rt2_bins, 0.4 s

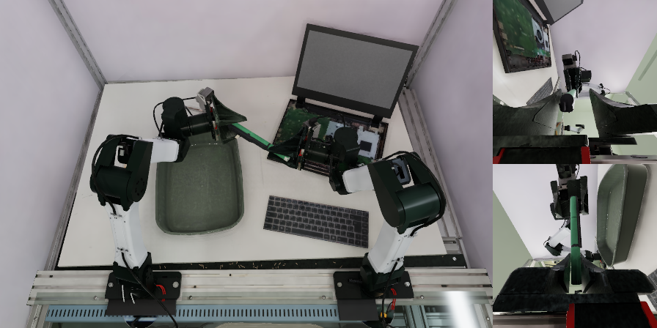R 316 -49 190, 32 95 -1, -12 3 -99, 18. L 403 37 196, 27 -96 -1, 1 0 100, 59. Camera -181 -3 958, 51 3 -86, 0 -100 -3

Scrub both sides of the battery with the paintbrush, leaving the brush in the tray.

0 128 129 130 126 122 127 255 137 204 135 154 113 192 81
